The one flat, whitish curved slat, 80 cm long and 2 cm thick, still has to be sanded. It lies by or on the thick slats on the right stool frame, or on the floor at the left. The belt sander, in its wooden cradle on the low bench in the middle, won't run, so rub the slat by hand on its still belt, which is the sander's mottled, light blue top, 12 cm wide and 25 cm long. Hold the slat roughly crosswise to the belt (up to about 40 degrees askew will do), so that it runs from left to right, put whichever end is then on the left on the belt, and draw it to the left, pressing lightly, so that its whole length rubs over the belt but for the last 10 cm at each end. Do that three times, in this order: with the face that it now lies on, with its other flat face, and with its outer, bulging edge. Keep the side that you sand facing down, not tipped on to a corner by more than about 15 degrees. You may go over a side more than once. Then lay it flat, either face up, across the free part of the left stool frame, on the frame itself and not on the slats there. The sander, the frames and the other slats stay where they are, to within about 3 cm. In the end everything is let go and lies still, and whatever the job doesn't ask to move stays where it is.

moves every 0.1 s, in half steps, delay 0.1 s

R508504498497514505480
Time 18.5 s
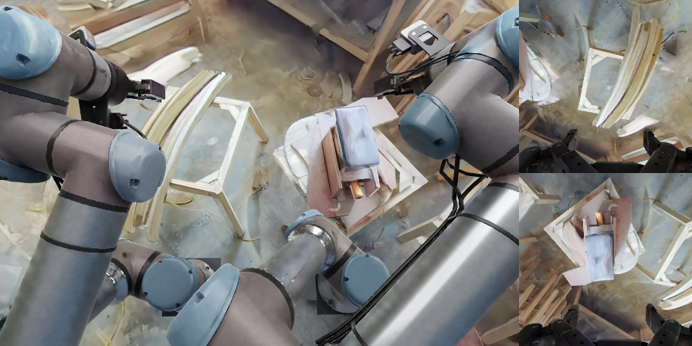C566 R576627358500588547400500500088 L434627357502588547400501502087

R518508496495528509480
R555524487490552518480
R591540479486574522490
R633556470481588526500
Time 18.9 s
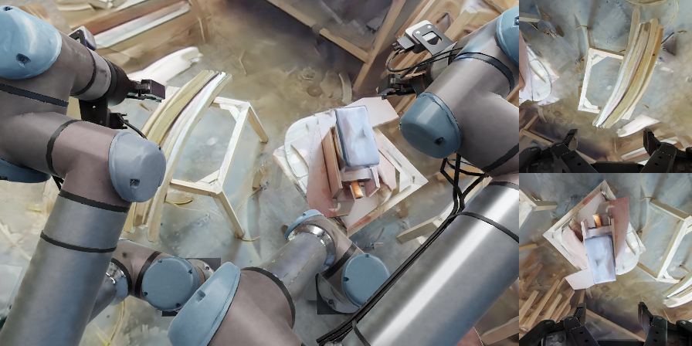C566 R579628357502589545401495514068 L434627357502588547400501502087

R662570461480596528500
R683578456480598528500
R695582451480596528500
R700582447481594526500
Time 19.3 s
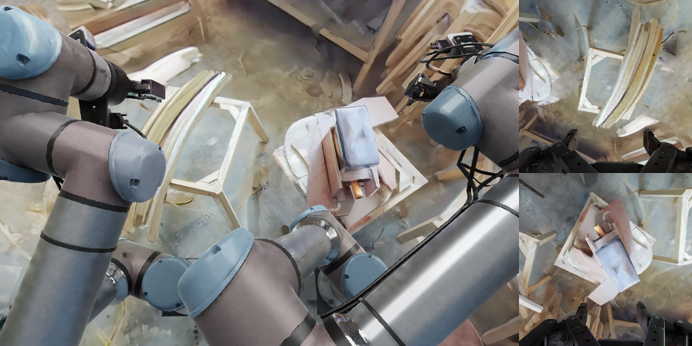C566 R599636353507593536415487552068 L434627357502588547400501502087

R702582446481592526500
R703580444482590524500
R706576443483588523500
R707574442484586521500
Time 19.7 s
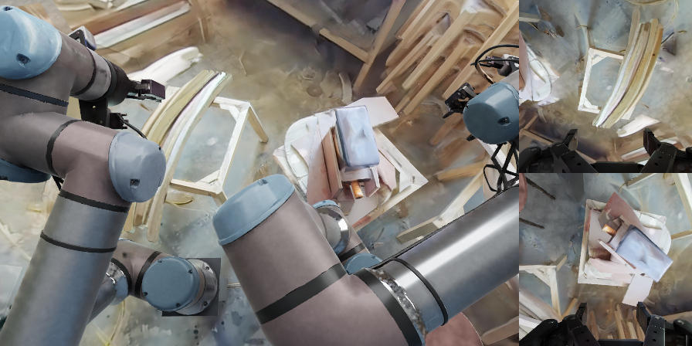C566 R623646347508596525442484580068 L434627357502588547400501502087

R707574442484586521500
R706572439485584519500
R706570439485584519500
R707566437488584518500
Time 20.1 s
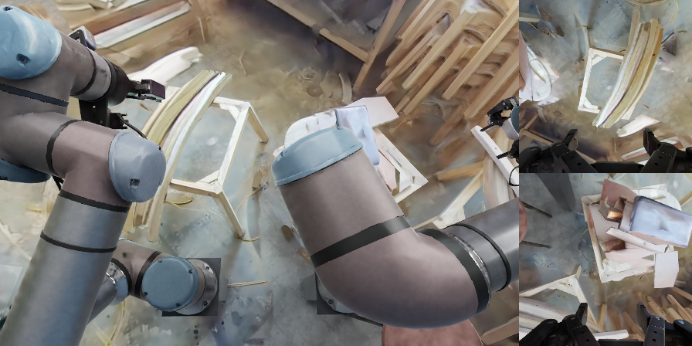C566 R648655340507599516475486596068 L434627357502588547400501502087

R708564435488586518500
R708562435489586517500
R709560434489586517500
R709560434490586515500
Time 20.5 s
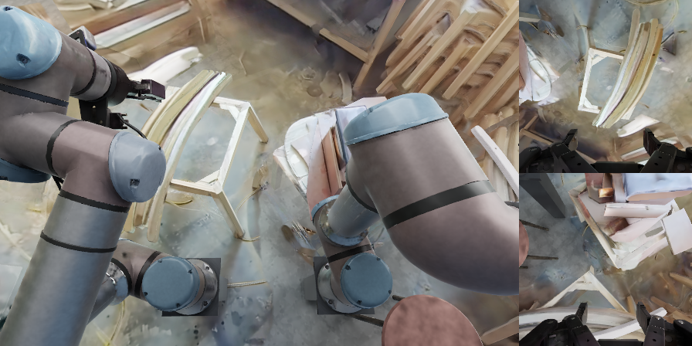C566 R672662333504600509511491599068 L434627357502588547400501502087

R710560432490586515500
R708560431490588515500
R706562430490590515500
R705566429488590514500
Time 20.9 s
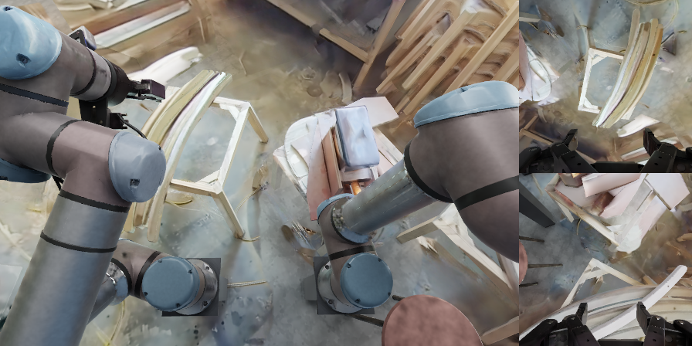C566 R697669325500600504546497589068 L434627357502588547400501502087

R703568428489592512500
R700576429489594512500
R696582429489596512500
R689600429489600512500
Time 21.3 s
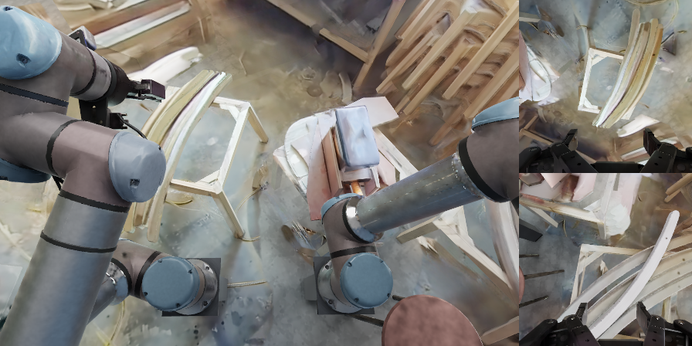C566 R722677317495600500576504565068 L434627357502588547400501502087

R680614429489602512500
R650632438489598512500
R624646444487594511500
R581640460490576510500
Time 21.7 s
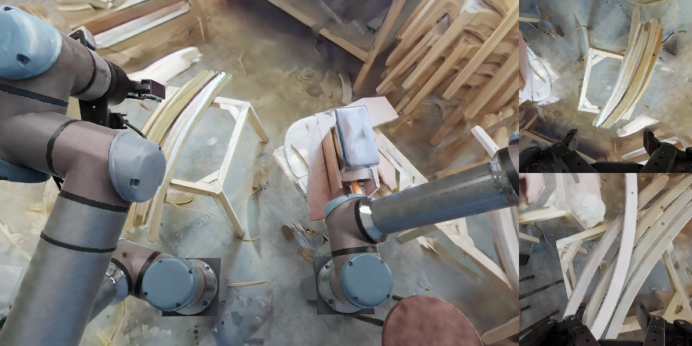C566 R742691309490599499595510528068 L434627357502588547400501502087

R549628472491562509500
R526592482494540506500
R515560490495524504500
R507534495497512501500
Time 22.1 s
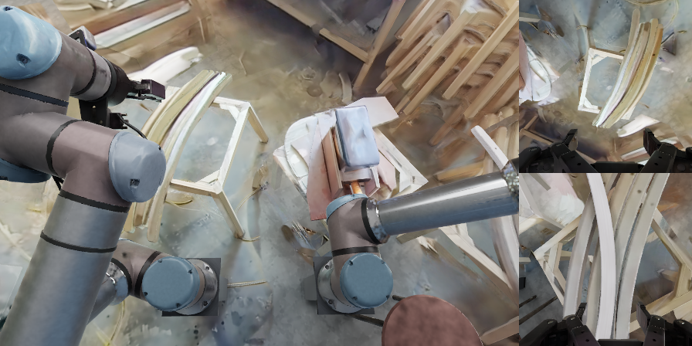C566 R748705306486599498599514505068 L434627357502588547400501502087

R504518497497506501500
R501510498
R501506498
R500504500
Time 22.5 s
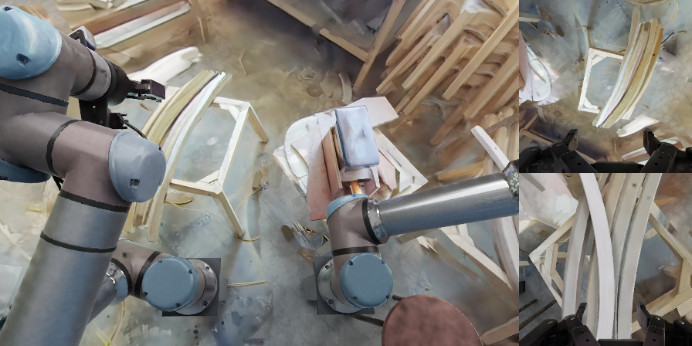C566 R748706306486599497599514502068 L434627357502588547400501502087

hold
hold
hold
hold
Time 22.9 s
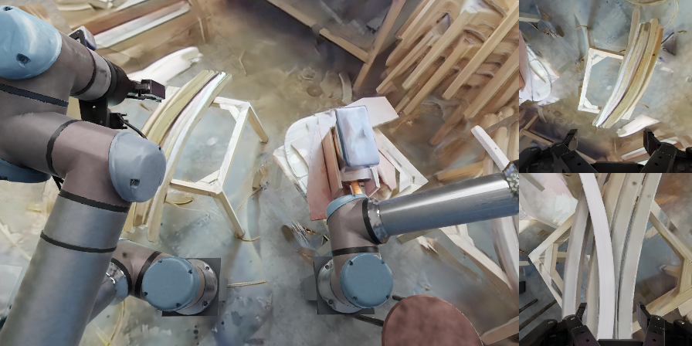C566 R748707306486599497599514502068 L434627357502588547400501502087

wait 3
R495524497
R490548497503500499500
R482588495504500497500
R477620492505500496500
R473640490506500494500
R471652491506500494500
